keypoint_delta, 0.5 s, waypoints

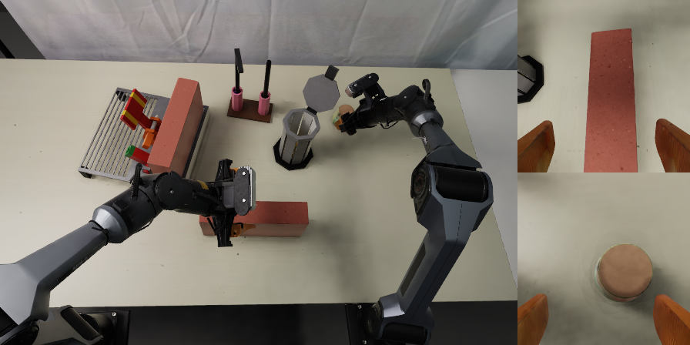R 286 776 515, -30 87 39, 84 5 54, 80. L 15 675 229, 64 75 16, 3 18 -98, 77. Camera 847, 5 91 41, 100 -5 0

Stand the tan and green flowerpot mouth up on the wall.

R509500504503503507513495508 L505522518505486469504513481
